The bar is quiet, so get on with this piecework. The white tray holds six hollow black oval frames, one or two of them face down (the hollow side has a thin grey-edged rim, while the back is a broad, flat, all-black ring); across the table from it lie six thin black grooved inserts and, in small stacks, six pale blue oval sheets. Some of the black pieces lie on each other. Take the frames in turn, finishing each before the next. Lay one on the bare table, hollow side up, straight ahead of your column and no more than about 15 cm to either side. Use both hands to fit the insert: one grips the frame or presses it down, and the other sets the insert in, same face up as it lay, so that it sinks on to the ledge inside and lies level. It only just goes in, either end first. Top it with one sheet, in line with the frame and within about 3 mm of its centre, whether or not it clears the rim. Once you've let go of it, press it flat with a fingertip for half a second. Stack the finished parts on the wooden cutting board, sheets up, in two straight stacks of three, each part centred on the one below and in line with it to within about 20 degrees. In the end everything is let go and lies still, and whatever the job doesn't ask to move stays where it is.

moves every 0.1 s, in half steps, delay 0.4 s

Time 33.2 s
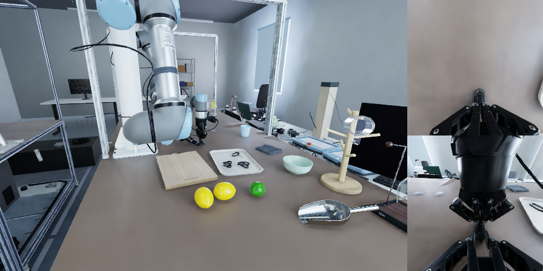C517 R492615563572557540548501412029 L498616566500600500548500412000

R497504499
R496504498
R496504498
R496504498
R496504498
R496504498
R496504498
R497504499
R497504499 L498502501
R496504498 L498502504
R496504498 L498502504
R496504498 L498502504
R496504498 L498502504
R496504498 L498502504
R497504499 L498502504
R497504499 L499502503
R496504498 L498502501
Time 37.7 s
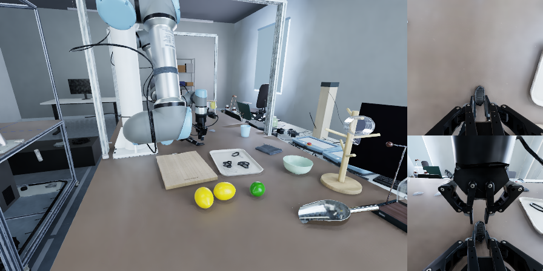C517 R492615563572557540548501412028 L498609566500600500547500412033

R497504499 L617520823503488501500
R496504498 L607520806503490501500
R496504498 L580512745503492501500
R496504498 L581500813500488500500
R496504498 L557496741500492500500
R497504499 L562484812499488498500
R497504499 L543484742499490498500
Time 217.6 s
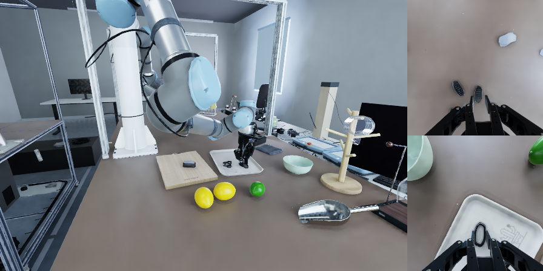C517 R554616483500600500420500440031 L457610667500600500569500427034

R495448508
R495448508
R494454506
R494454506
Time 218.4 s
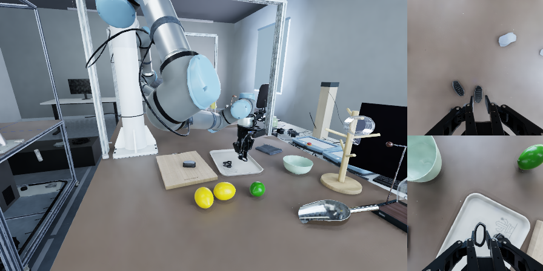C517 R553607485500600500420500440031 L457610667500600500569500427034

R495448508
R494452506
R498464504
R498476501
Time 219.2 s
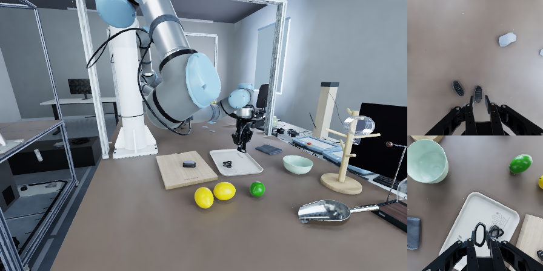C517 R551597487500600500420500440031 L457610667500600500569500427034

R502496499
hold
hold
hold
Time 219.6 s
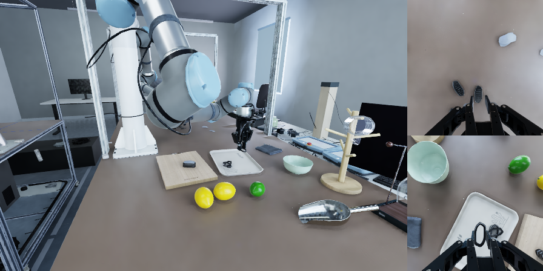C517 R551595487500600500420500440031 L457610667500600500569500427034

hold
hold
R497504507500494500490
R488512530500484500490
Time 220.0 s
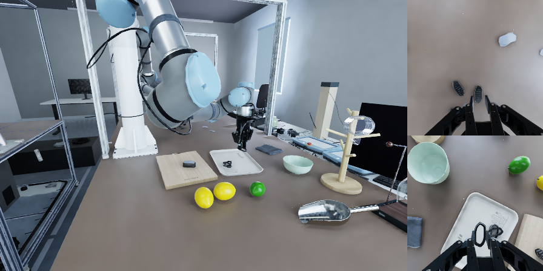C517 R551595487500600500420500440031 L457610667500600500569500427034

R474522566500466500490
R454536611497444499490
R432548652497422499490
R406558691496404500490
R378562719497388499490
R398550677498410501490
R377548689498404501490
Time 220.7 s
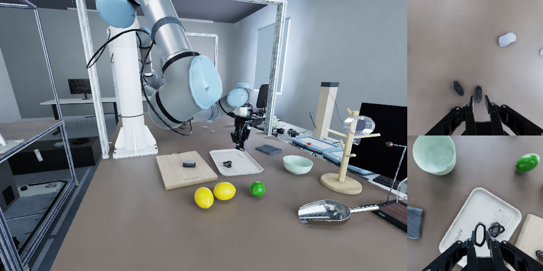C517 R549597494500600500428500430031 L457610667500600500569500427034

R359546697498400501490
R331544714501390502490
R362534670501412502490
R349528669501412502490
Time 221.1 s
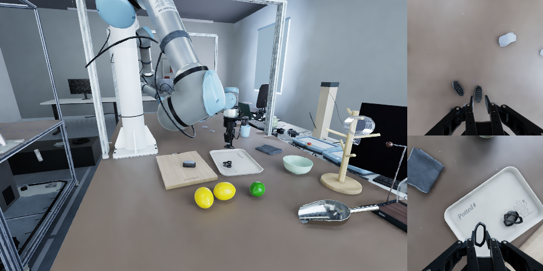C517 R535604519500600499466499406031 L457610667500600500569500427034

R346522661501414502490
R342518654503416501490
R354512638503424501490
R382508607503442501490
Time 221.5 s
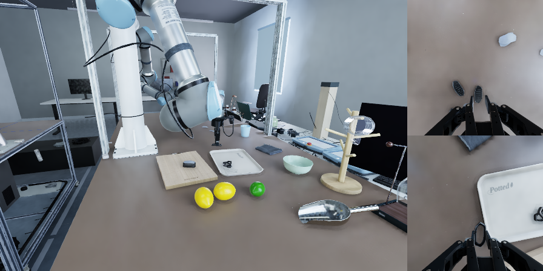C517 R518609542500600499506499400031 L457610667500600500569500427034

R419506571501462502490
R450504541500478500490
R474502522500488500490
R486502511500494500490
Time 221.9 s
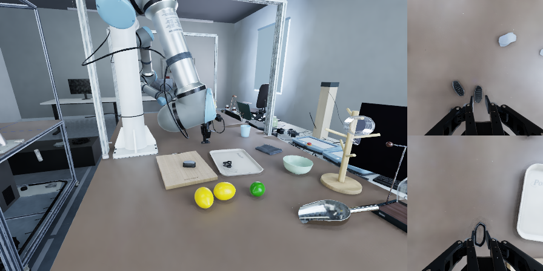C517 R501611559500600500539500408031 L457610667500600500569500427034

R491502505
R495502503
R497502502
hold
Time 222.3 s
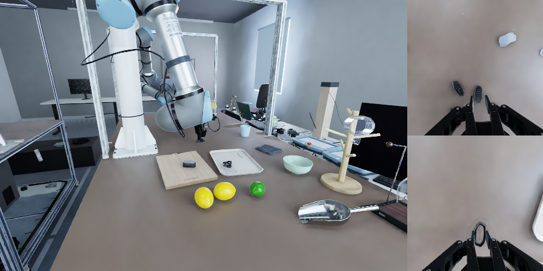C517 R495611564500600500547500412031 L457610667500600500569500427034

hold
hold
hold
R500508500 L501512502
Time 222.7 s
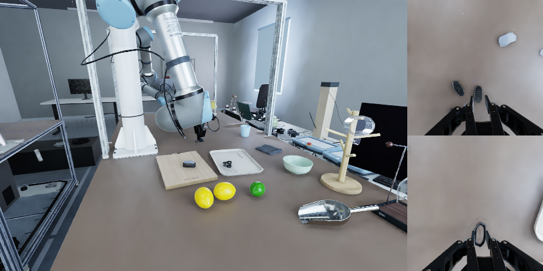C517 R495611565500600500548500412031 L457610667500600500569500427034

R500514500 L502524503
R500522500 L505536504
R500528500 L505544504
R500526500 L504542502
R500524500 L503536501
R500520500 L501528502
R500516500 L500520500
R500512500 L500514500
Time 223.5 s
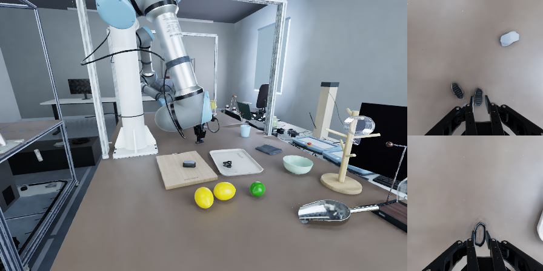C517 R495614565500600500548500412031 L457614668500600500569500427034

R500508500 L499510498
R500504500 L499506498
R500502500500502500514 L499504498500500500466
R500500500500502500512 L499502498500500500466
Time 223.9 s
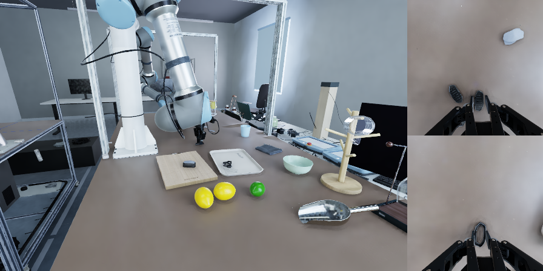C517 R495616565500600500548500412031 L458617668500600500569500427034

R500500500500502500512 L499502498500500500466
R500500500500500500511
R500490500500500500506 L500502500500500500479
R500482500 L500502500500500500478
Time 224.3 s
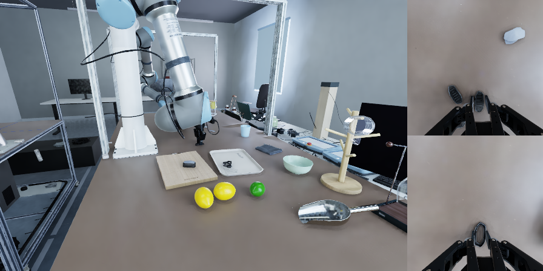C517 R495617565500600500548500412031 L458617668500600500569500427034

R500482500508500486500 L500500500500500500478
R497484499516500472500
R498490497522500459500
R495494496526502450500
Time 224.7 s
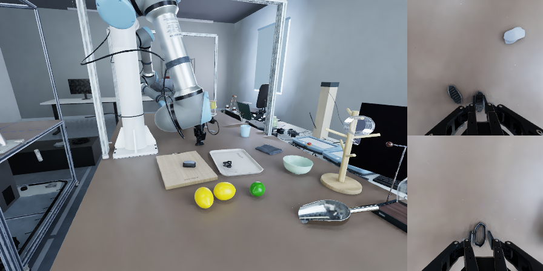C517 R494617565500600500547500412042 L458617668500600500569500427021

R495494496528502446500
R493494497529502443500
R493494497529502443500
R493494497531502442500
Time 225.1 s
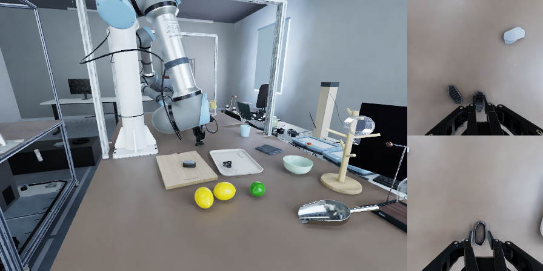C517 R494615565512599507547500412042 L458617668500600500569500427021

R493494497531502442500
R492492495531500442500
R492492495531500442500
R492492495531500442500
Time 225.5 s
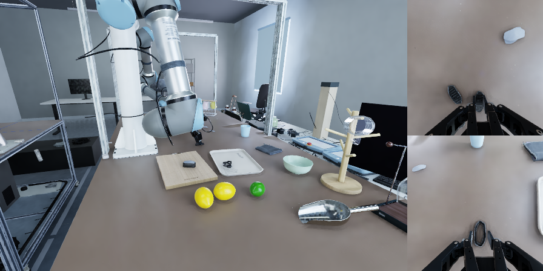C517 R494615565535592518546500411042 L458617668500600500569500427021

R491494493531502442500
R491494493531502442500
R493502492523502456500
R494510494516500472500
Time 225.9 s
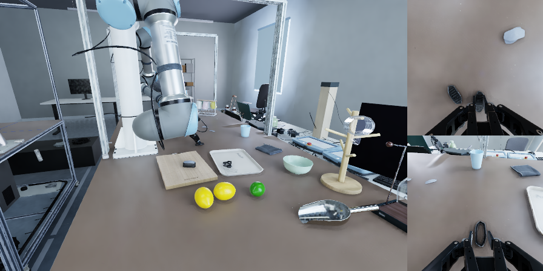C517 R493614565556578529546500411042 L458617668500600500569500427021

R497512495509500483500
R500512496505500492500
R501508497502500496460 L498492501
R500506500501500497460 L498482501
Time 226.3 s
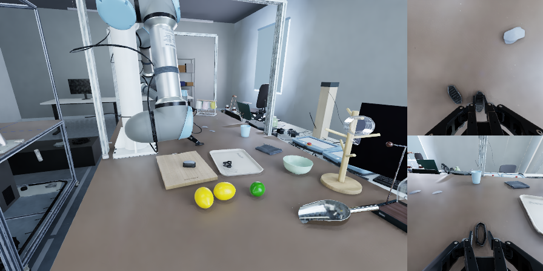C517 R492614564571560537546501411042 L458617668500600500569500427021

R500502500499500498460 L499472498
L502464496
R500500500500500500471 L505462497
R500500500500500500471 L504462495
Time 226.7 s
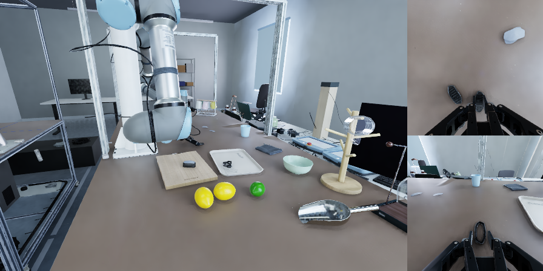C517 R492615564573557538546501411042 L458617668500600500569500427021

R500500500500500500471 L504464495
L502466496
L503470498
R500500500 L503474498
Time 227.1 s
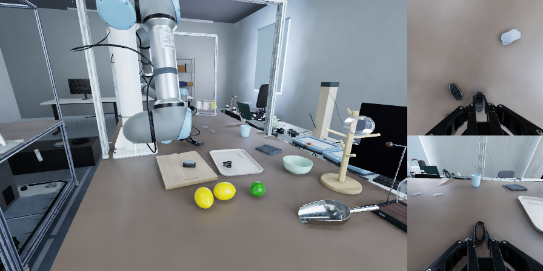C517 R492616564573557538546501411029 L458614667500600500569500427021

R499500498 L503476498
R499502498 L502476499
L502478499
L502480499
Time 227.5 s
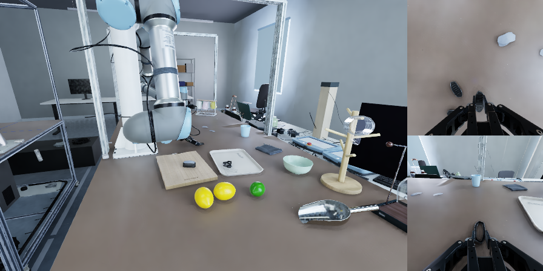C517 R492616564573557538546501411029 L458610666500600500569500427021

L502482499
L503482501
L503484501
L503484501
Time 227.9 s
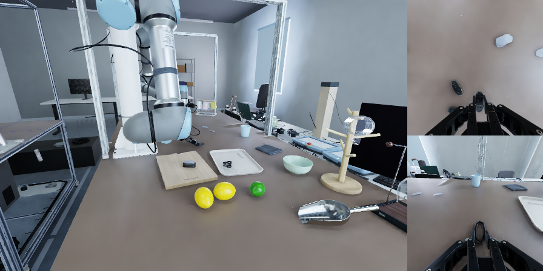C517 R492616564573557538546501411029 L458608666500600500569500427021

L503486501
L502488499
L502488499
L502488499
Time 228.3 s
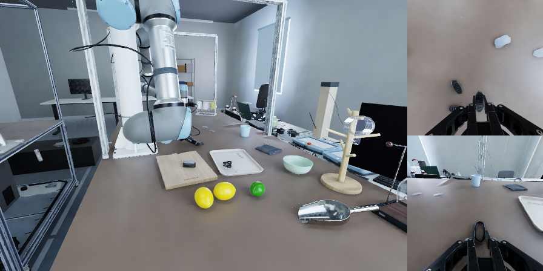C517 R492616564573557538546501411029 L458606666500600500569500427021

L502488499
L503488501
L503488501
L503488501
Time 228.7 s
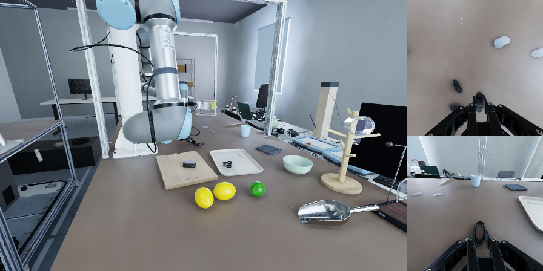C517 R492616564573557538546501411029 L458605665500600500569500427021

L503488501
L502488499
L502490499
L502492499
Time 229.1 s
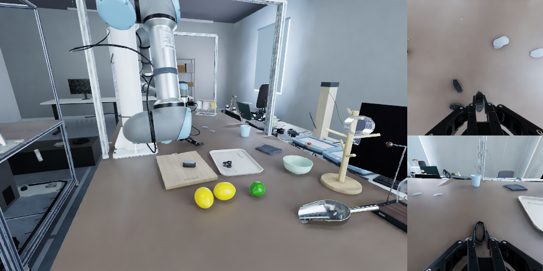C517 R492616564573557538546501411029 L458604665500600500569500427021

L503494501
L503494501
L503496501
hold
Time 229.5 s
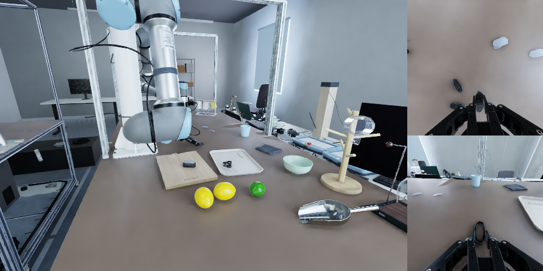C517 R492616564573557538545501411029 L458603665500600500569500427021

hold
hold
hold
hold
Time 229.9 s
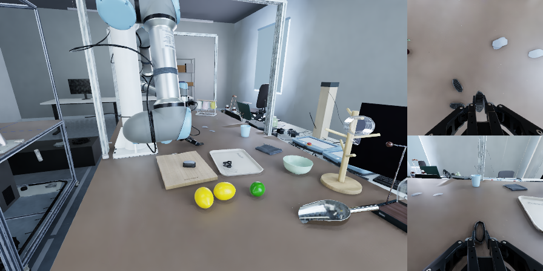C517 R492616564573557538545501411029 L459602665500600500569500427021

L507506491
L526518466500504500490
L556536425500508500490
L588556374500512500490
L618568319500518500490
L639570264501522502490
L610554302501518502490
L613544268501520502490
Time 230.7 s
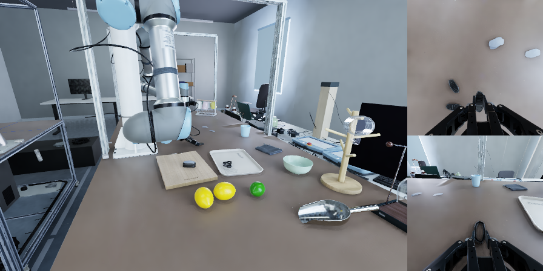C517 R492616564573557538545501411029 L463605660500600500567500426021

L612528241500520500490
L586518288500516500490
L586504261500518500490
L579490249500518500490
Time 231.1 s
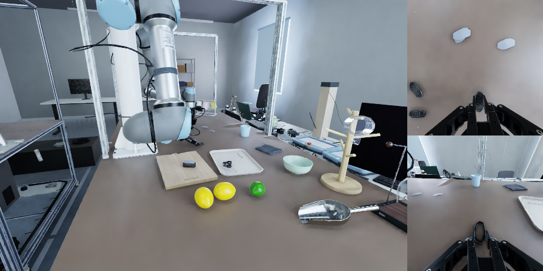C517 R492616564573557538545501411029 L478612635500600500561500421021

L558488300500514500490
L552478297500514500490
L541474318500514500490
L531476349500512500490
